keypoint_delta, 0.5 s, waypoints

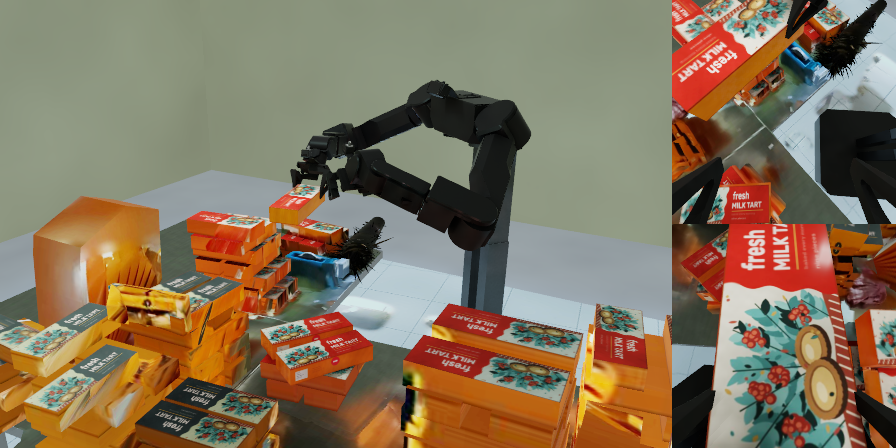R -88 588 1887, -25 74 -62, -93 -1 36, 83. L 32 524 1676, -29 72 64, 92 2 40, 99. Camera 984, 0 34 94, 100 0 0

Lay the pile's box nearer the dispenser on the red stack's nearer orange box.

R504499480556502535588502446 L471514537526499498509501518
